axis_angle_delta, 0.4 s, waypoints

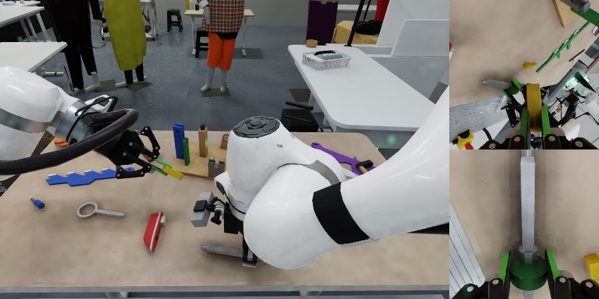R 235 -71 22, 0 -4 -100, 98 -18 1, 40. L 359 128 171, -4 -82 -58, 63 -47 62, 14. Camera -75 5 557, 79 -3 -61, -2 -100 2

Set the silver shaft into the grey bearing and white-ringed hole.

right position: 2.5 1.2 5.5; rotation: 0.93 0.25 0.27 11.9; gripper: 0.0
left position: 0.0 0.0 0.0; rotation: -0.21 0.97 0.15 0.1; gripper: 0.0
